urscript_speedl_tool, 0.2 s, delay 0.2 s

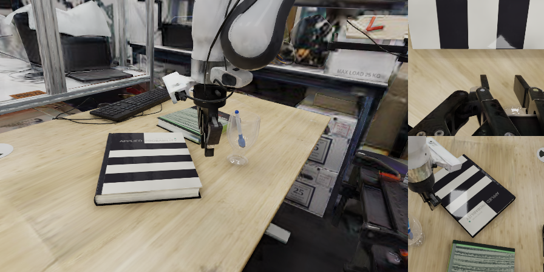R 37 292 563, 5 100 1, -23 0 97, 36. Camera 359, 4 42 91, 99 -10 0

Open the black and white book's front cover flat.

speedl(in_tool([0.025, 0.000, 0.076, 0.00, 0.01, -0.04]), a=5)
rq_move(150)
